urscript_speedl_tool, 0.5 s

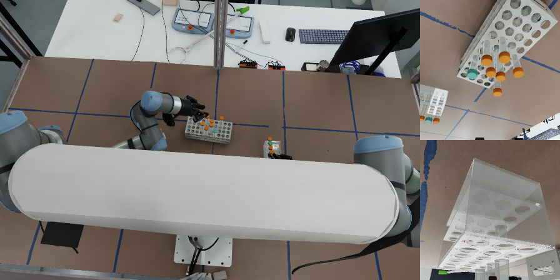R 310 1290 507, -34 54 77, -91 0 -40, 15. L -26 1121 661, 66 70 27, -38 0 93, 36. Camera 1394, 0 91 42, 100 0 0

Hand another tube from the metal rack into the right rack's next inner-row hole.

speedl(in_tool([0.006, 0.001, 0.005, 0.01, 0.02, -0.01]), a=5) # right
rq_move(255) # right
speedl(in_tool([0.005, 0.000, 0.002, -0.11, -0.26, -0.08]), a=5) # left
rq_move(150) # left
